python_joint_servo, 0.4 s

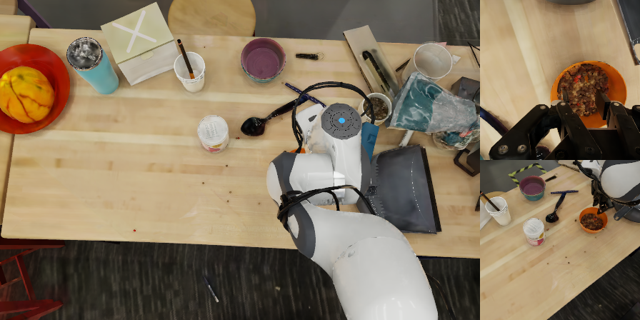R joints -15 10 11 -131 -6 142 -71, 529 -39 91, 0 -3 -100, -95 33 -1, 38. Camera 303 148 1130, 22 0 -98, -1 -100 0
arm.servo_j([-0.259, 0.177, 0.186, -2.283, -0.100, 2.482, -1.235])
arm.gripper.move(0.038)

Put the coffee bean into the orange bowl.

arm.servo_j([-0.135, 0.280, 0.180, -2.062, -0.154, 2.295, -0.756])
arm.gripper.move(0.037)
